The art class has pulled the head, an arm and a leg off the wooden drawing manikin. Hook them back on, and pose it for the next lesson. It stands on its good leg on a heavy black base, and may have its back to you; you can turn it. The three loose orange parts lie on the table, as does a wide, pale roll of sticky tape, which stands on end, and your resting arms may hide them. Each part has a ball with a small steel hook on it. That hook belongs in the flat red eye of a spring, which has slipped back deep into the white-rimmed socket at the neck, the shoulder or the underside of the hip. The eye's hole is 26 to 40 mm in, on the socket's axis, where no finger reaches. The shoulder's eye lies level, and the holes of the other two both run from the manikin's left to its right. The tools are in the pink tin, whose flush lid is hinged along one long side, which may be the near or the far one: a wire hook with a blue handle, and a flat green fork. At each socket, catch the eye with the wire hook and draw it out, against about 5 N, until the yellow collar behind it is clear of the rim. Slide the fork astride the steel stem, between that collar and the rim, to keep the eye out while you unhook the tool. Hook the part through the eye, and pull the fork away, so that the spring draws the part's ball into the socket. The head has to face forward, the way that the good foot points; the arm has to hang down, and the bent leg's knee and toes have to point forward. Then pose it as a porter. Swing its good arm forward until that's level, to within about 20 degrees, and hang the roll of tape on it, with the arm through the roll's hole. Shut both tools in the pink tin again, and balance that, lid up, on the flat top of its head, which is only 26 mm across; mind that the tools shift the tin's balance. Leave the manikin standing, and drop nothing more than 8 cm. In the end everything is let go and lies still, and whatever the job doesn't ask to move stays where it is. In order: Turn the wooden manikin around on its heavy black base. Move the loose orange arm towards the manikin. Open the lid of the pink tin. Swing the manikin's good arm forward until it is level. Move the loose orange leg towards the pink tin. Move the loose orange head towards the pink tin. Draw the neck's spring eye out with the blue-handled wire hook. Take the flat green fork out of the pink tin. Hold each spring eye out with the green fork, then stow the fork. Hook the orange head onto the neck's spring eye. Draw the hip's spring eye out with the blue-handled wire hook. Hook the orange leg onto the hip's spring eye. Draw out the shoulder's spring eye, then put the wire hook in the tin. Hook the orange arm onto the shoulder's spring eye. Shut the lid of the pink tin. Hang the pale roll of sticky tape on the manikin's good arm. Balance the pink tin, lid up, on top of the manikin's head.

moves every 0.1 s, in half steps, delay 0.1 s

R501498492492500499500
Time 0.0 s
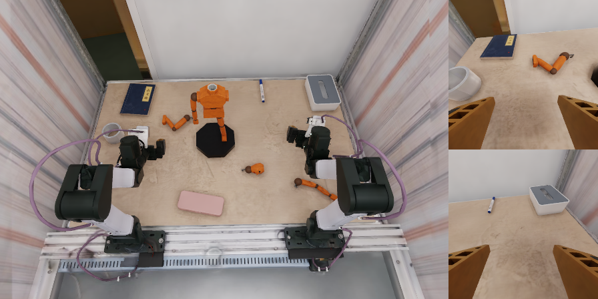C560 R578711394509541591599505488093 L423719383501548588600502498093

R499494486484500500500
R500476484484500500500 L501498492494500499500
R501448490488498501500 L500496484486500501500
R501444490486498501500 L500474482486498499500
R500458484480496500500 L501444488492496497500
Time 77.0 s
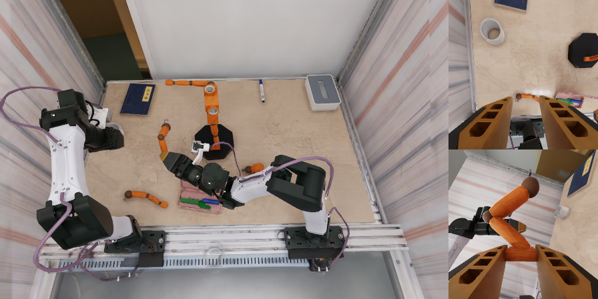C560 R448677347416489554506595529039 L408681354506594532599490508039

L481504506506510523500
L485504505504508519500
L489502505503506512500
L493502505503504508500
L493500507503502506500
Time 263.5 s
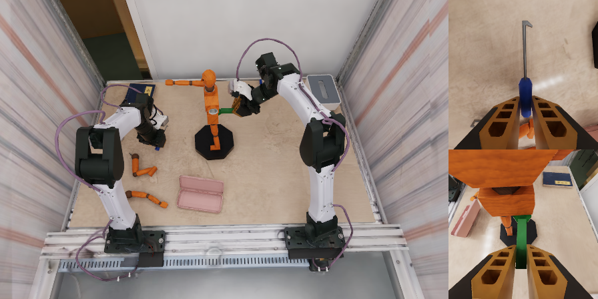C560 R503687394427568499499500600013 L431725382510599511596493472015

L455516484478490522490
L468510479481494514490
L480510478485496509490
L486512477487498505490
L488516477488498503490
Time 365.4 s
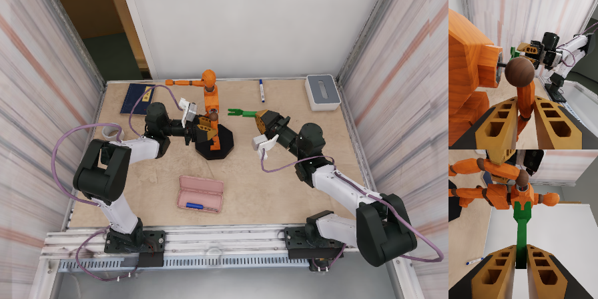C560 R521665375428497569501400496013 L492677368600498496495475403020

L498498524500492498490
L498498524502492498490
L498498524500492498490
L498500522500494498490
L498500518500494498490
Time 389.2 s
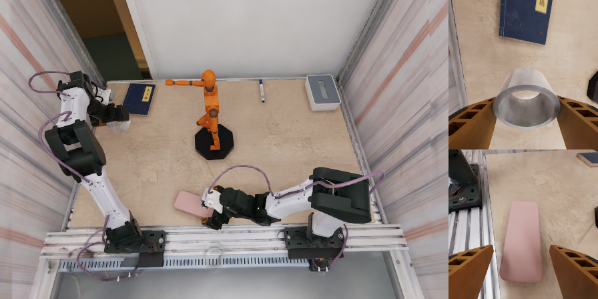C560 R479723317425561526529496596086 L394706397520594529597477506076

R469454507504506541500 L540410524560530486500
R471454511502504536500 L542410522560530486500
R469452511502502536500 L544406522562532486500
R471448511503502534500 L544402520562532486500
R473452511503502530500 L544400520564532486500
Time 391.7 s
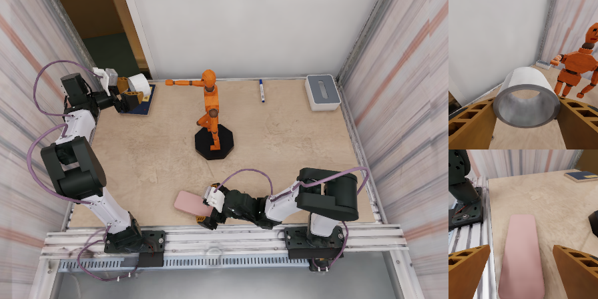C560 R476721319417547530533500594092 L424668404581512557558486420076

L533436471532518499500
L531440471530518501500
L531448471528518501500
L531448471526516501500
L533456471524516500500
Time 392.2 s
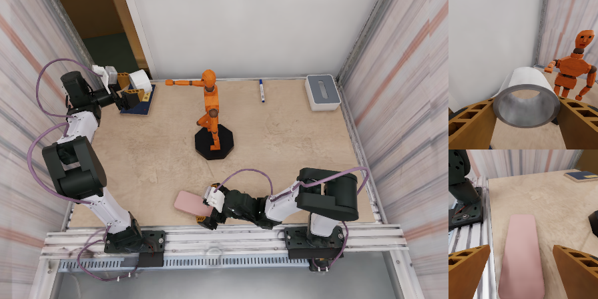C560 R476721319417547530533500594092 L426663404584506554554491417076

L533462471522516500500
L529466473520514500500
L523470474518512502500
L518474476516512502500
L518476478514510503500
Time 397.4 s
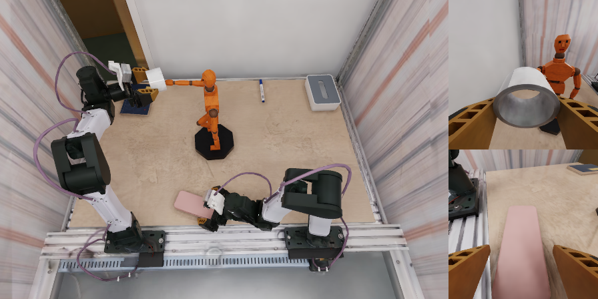C560 R477728319418549529533499594092 L442660403593500536536501407076

R492510503501500508500 L554514501496518500500
R492510503501500508500 L554514501496518500500
R492512503501500508500 L554516501496518500500
R496516504501500506500 L552518501496516500500
R496518502502500504500 L548520501496514498500
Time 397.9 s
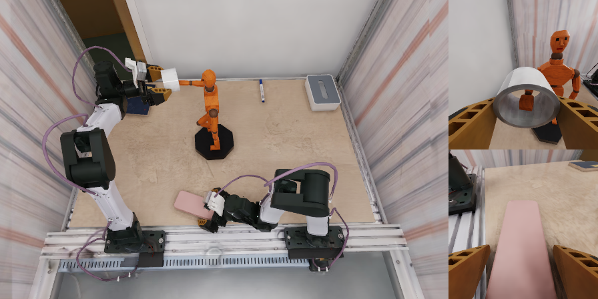C560 R477732319418549529533500594092 L453661404597500525525502403076

R496512504 L534516499496510498500
R494504503 L526514501498510500500
R494498503 L522512502498508500500
R494498503 L520510502498508500500
R496498504 L516520498496506500500
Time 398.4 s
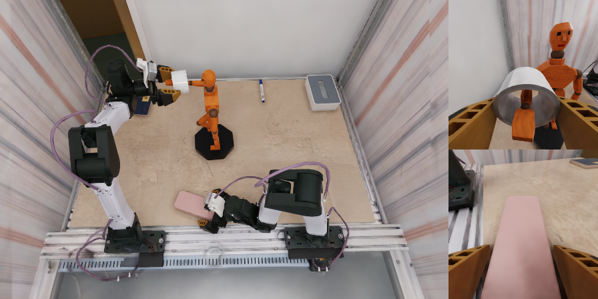C560 R477733319418549529533500594092 L461663405598500518518501402076

R496500504 L510524499498506500500
R496500504 L504522498
R498498502 L504524498498504500500
R498496502 L504524496
L504526496496504500500
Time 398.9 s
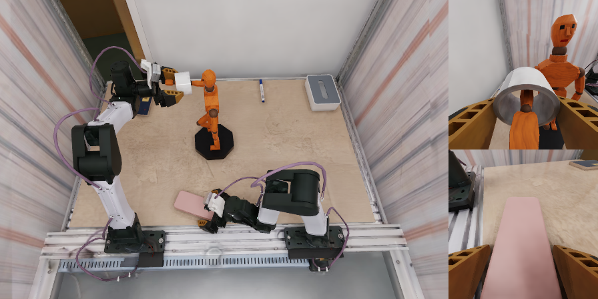C560 R476733319417547529533500594092 L462666405599500517517500401076

L504524496
L502520496
L501516494
L501516494
L501514494
L501514494
L501514494
L501514494
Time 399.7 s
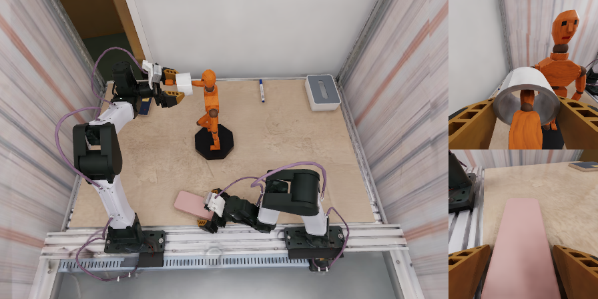C560 R476733319417547530533500594092 L463667405599501517517499401077

L500512496
L500506498
hold
hold
hold
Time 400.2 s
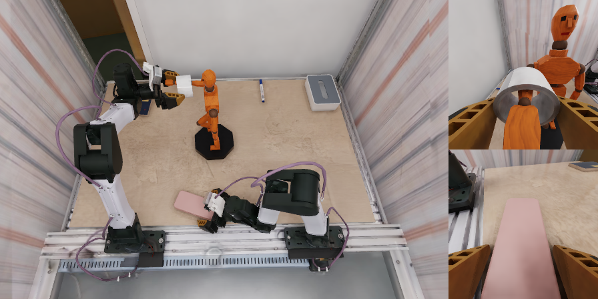C560 R476733319417547530533500594092 L463668405599500516516498401077

L500500500500500500517
L500500500500500500517
L500500500500500500512
hold
hold
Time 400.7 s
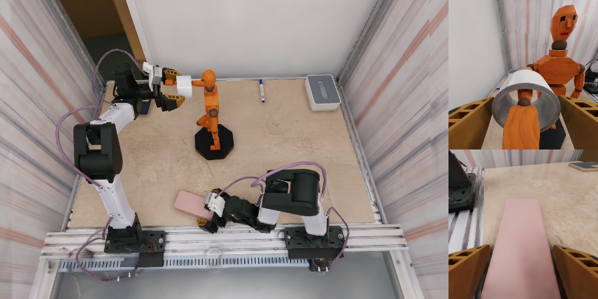C560 R476733319417547530533500594092 L463668405599500515515499401093

hold
L482498496
L464496494500498500500
L450492495498494500500
L440488496496490500500
L428482497496482500500
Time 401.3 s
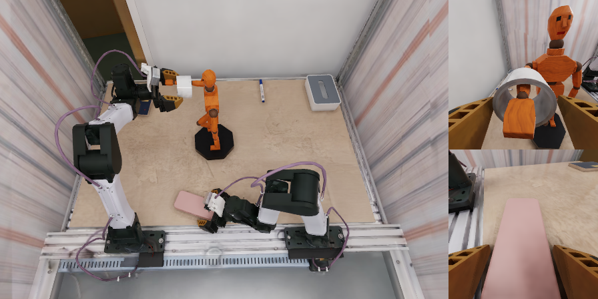C560 R476733319417547530533500594092 L460669404599500515515500401093

L422472492498478500500
L417460488500472500500
L417446486506468501500
L439444488508474501500
L444446492508474501500
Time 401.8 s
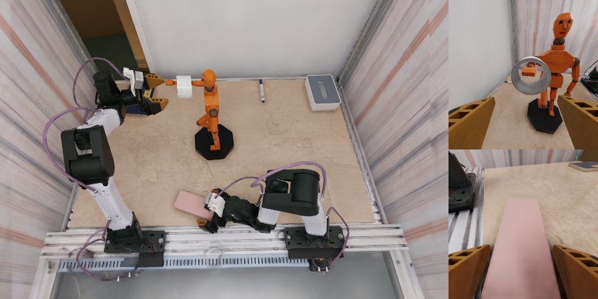C560 R476733319417547530533500594092 L445669403596500529529497404093

L450452497506472501500
L448456497504472500500
L450454499504472500500
L456452498506474503500
L462456498504478502500
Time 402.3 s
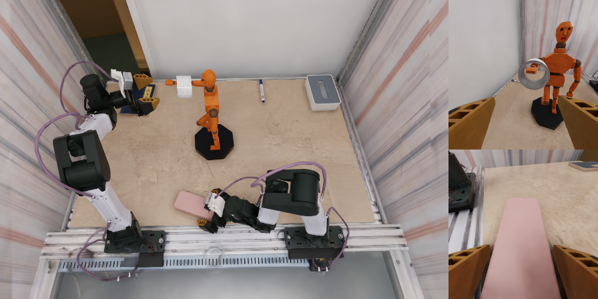C560 R476733319417547530533500594092 L438667402592500538538497408093

L464460496504480500500
L468466497502482500500
L468470497502482500500
L468464495502482500500
L471460493504482500500
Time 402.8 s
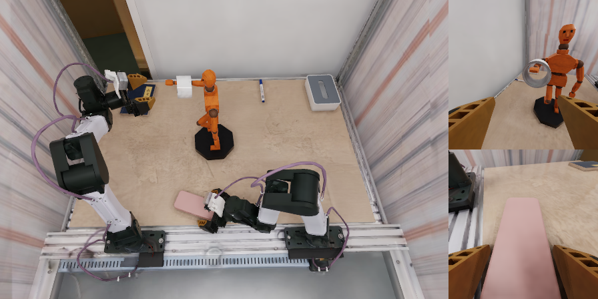C560 R476733319417547530533500594092 L435667402591500542542498409093

L477460494504484500500
L480464496504486500500
L484466498504488500500
L484466498504488500500
L484466498504488502500
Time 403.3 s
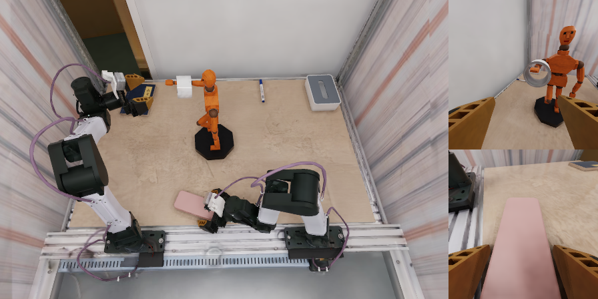C560 R476733319417547530533500594092 L434666401590500544544498410093

L484466498504488502500
L486470499504490500500
L492482501502494500500
L496496504
L498502504
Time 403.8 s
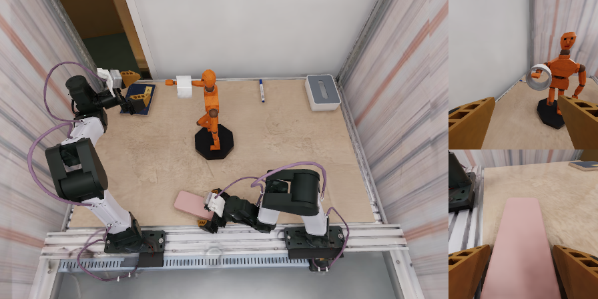C560 R476733319417547530533500594092 L432661401587500549549500413093

hold
hold
hold
R500500500500500500460
R500500500500500500460
R500500500500500500460
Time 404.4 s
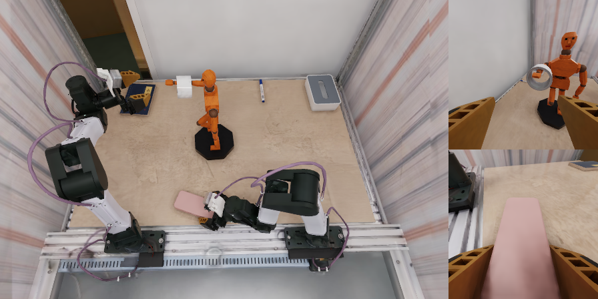C560 R476733319417547530533499594071 L432661401587500549549500413093

R500500500500500500460
R500500500500500500460
R500500500500500500460
R506496499499500494490
R512490497497500488490
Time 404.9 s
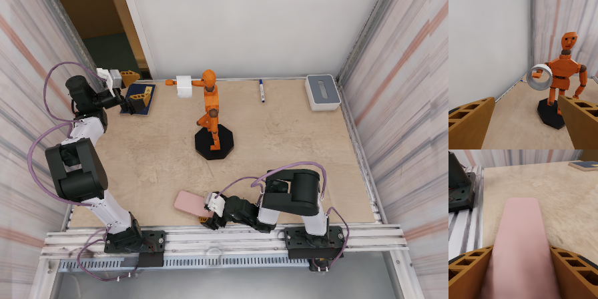C560 R476733319417547530533499594068 L432661401587500549549500413093

R512476497497500488490
R508466499497500492490
R504456504499500494490
R501450508
R491430525502502498490
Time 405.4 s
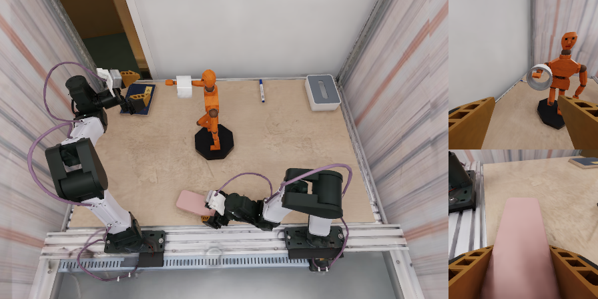C560 R479729319420553529534498594068 L432661401587500549549500413093

R482412540504502502490
R475392554506506505490
R472384558506508505490
R472378556504508502490
R476378556502508502490
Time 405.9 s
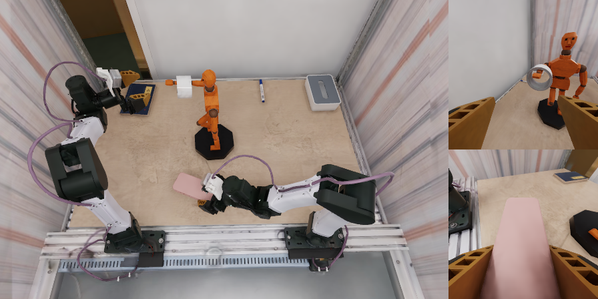C560 R477711329422551536540497592068 L432661401587500549549500413093

R480374558502510502490
R484372557502510502490
R487368555502510502490
R491366553502512502490
R497362554502512504490
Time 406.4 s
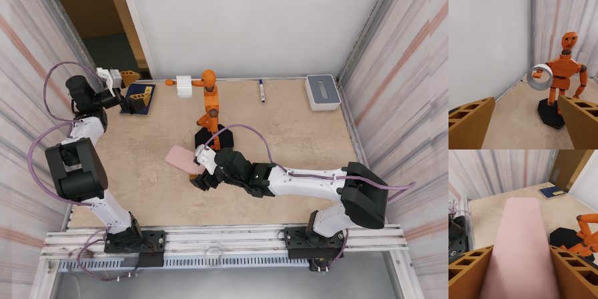C560 R473688342425550543548497587068 L432661401587500549549500413093

R503362553502514504490
R509364555500516502490
R511368553500516502490
R515378556498518500490
R518396558494520495490
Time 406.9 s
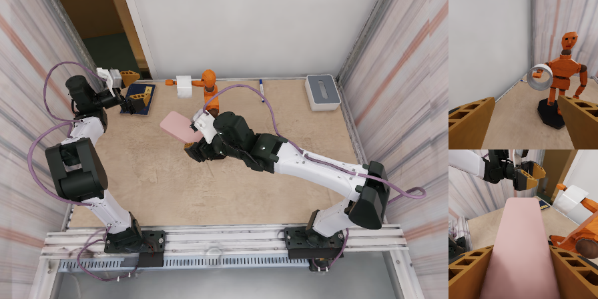C560 R473659354427545551556497583068 L432661401587500549549500413093

R524410563491522493490
R530414565491524493490
R537416568490524495490
R541418568490522495490
R545432575490520495490
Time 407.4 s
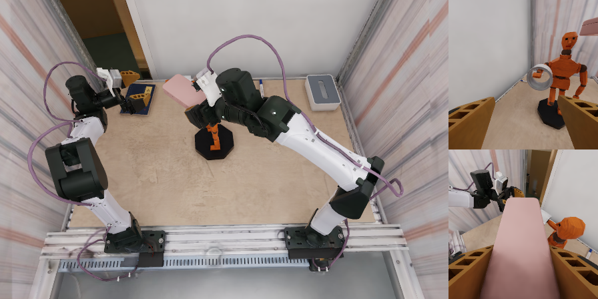C560 R478636367434546559566498575068 L432661401587500549549500413093

R545444577492516497490
R535472568492510497490
R523490555494504497490
R510498541496498500490
R498500524
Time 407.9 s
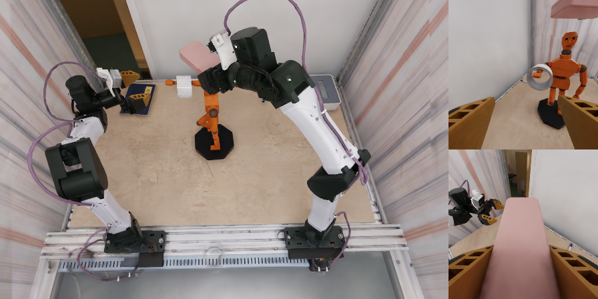C560 R488625383442547567575499566068 L432661401587500549549500413093

R496496524504496504490
R494494523505496507490
R492492523507498507490
R488496519507498507490
R484494515509498507490
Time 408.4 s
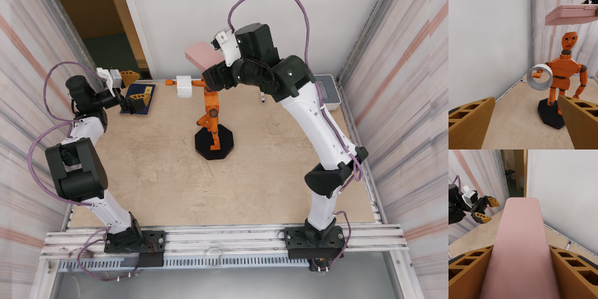C560 R490628387444550566576500565068 L432661401587500549549500413093

R485486511511498509490
R487474507513498511490
R492464503515498514490
R496462500515498512490
R496464498513498511490
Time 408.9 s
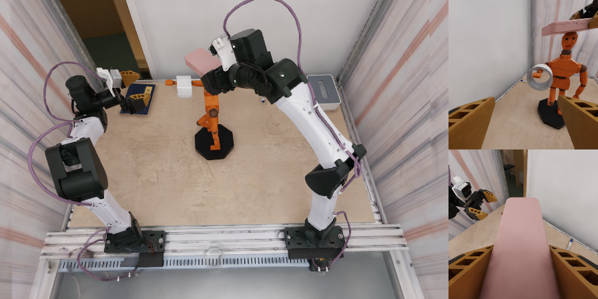C560 R489634388445553564576500565068 L432661401587500549549500413093

R496464498513498511490
R496464498513498509490
R496464498511498509490
R496464498511498509490
R496464500511498509490
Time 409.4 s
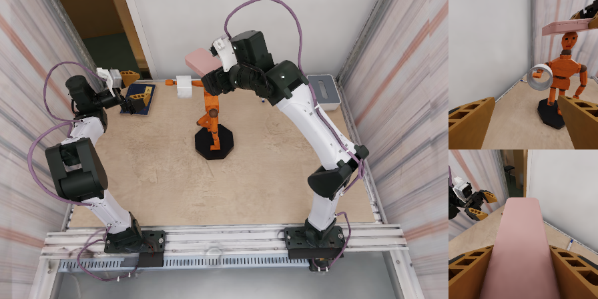C560 R489634388445552565576500565068 L432661401587500549549500413093

R496464500511498509490
R496464500511498509490
R496466498509498509490
R496474498507498507490
R496486500504498504490
R496496500
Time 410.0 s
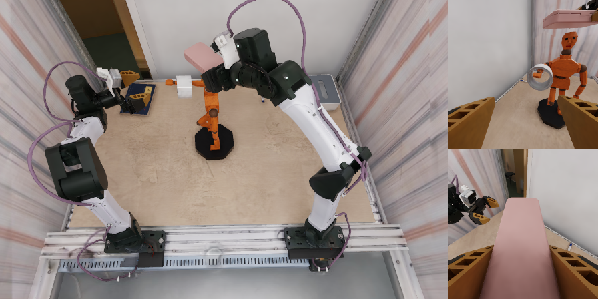C560 R489629388442547567576500565068 L432661401587500549549500413093

R496502500
R498504500
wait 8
R500508502
R500512502
R500516502
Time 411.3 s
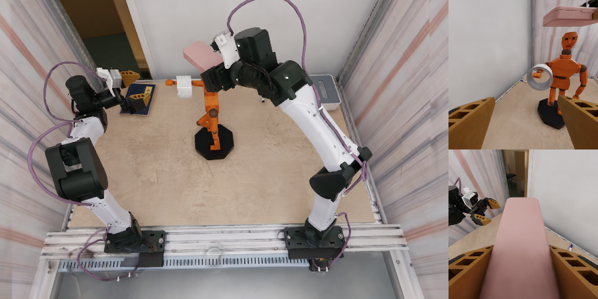C560 R489629388442547566575500566068 L432661401587500549549500413093

R500516500
R502508498
R504498496502500504490
R504492496503500506490
R504494496
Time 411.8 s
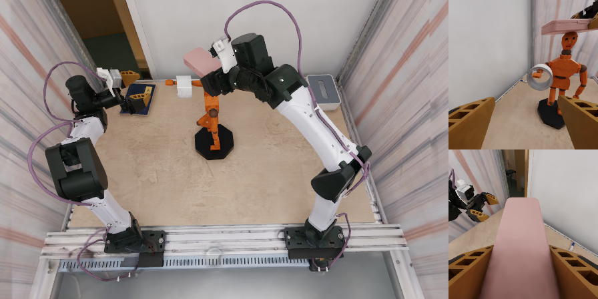C560 R488634388442549565575500566068 L432661401587500549549500413093

R504498498
R504498498
R504502498
R506504499
R506504499
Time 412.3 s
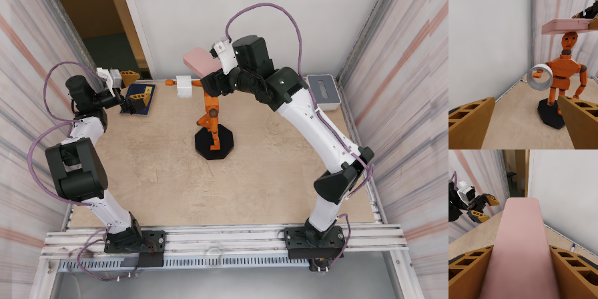C560 R488634388441547566575500566068 L432661401587500549549500413093

R506504499
R506504499
R506504499
R506504499
R506504499
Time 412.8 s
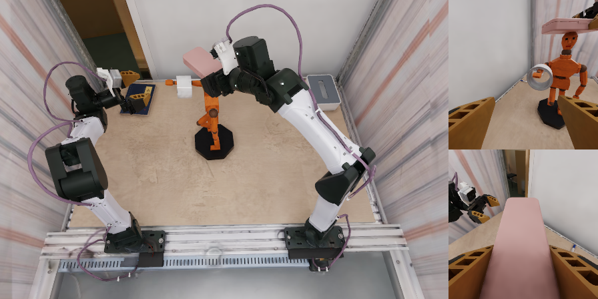C560 R488634388441546566575500567068 L432661401587500549549500413093

R504504500
R504504500
R502504500
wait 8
R502502500498500498514
R502502500498500498511
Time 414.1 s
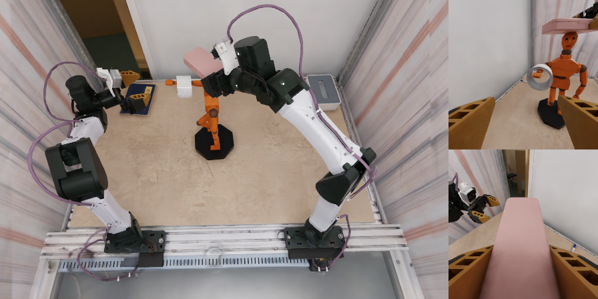C560 R489634388441546566575501566068 L431661401587500549549500413093

R502502498498500498510
hold
hold
hold
R498496500500500500515
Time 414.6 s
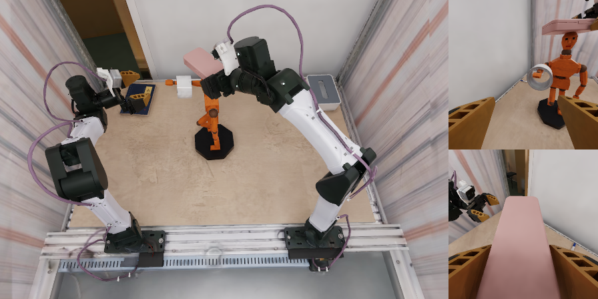C560 R489635388441547566575501566079 L431661401587500549549500413093

R498496500502500500515
R496498502502500500508
R496502502
R496502502
R496502502
R503498492498500498500
R512494485496500498500
R518486480
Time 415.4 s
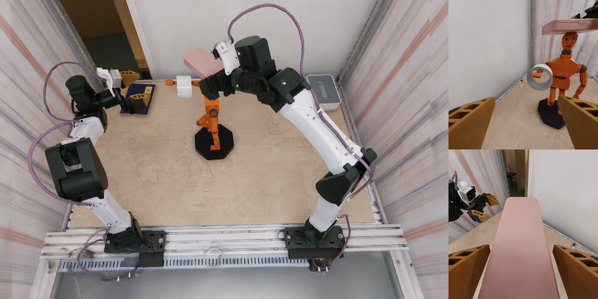C560 R490634387441548566575501566093 L431661401587500549549500413093

R522480476
R527472469496500496500
R534462461
R541450454496500498500
R545450450
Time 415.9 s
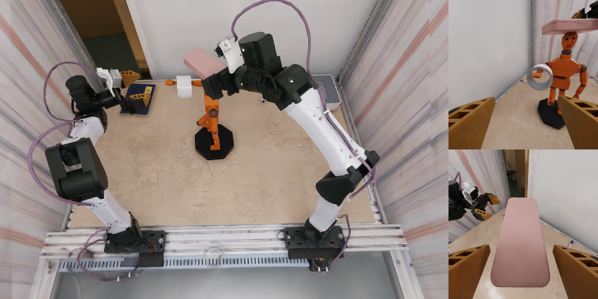C560 R492630384442549565575501566093 L431661401587500549549500413093

R541450454498500498500
R534458459
R525472470498500498500
R518476480500500500500
R507502493
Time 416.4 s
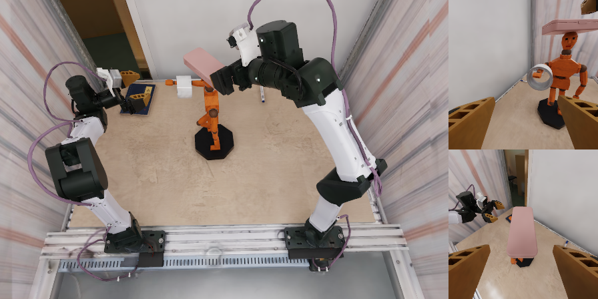C560 R498617377441545566575501566093 L431661401587500549549500413093

R502510496
R500510498
R500508498
R500510500
R500510500
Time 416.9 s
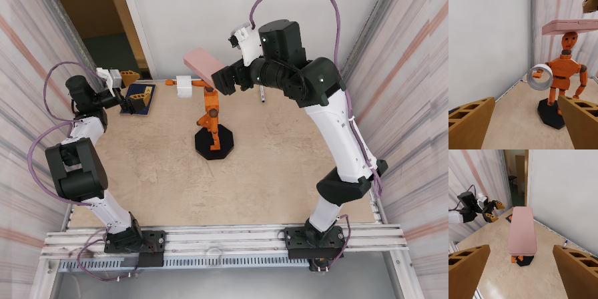C560 R499617377441546566575501566093 L431661401587500549549500413093

R500510500
R500508500
R498508500
R498506502
R498506502
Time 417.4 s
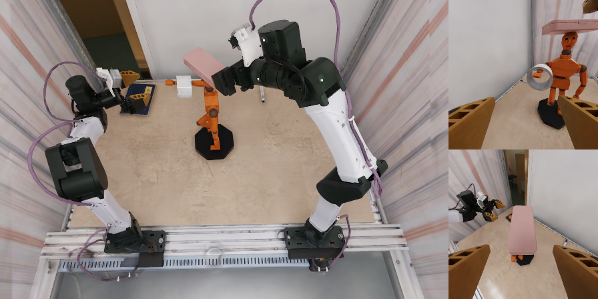C560 R499617376441547566575501566093 L431661401587500549549500413093

R500506502
R500504502
R500504502
R498504502
R498504502
R498504502
R500504502
R500504502
R500504502
R498504502
R498504502
R498504502
R498504502
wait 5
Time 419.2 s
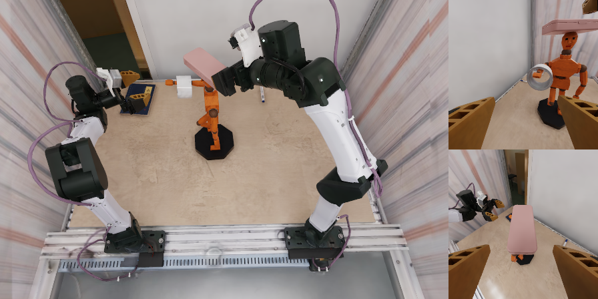C560 R499618376441547566575501566093 L431661401587500549549500413093

hold
hold
hold
hold
hold
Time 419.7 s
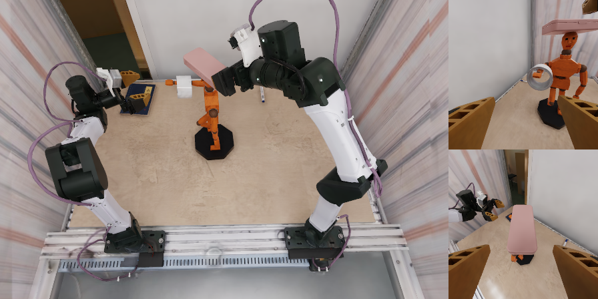C560 R499618377441547566575501566093 L431661401587500549549500413093

done
